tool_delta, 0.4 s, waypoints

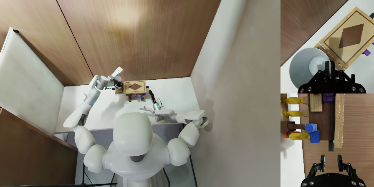R 62 1151 715, -30 0 95, -1 -100 0, 29. L -198 1024 734, 35 76 54, 75 12 -65, 4. Camera 1298, -2 85 52, 100 3 0

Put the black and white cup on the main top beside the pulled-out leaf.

R500500500500500500501 L505506503499499500497
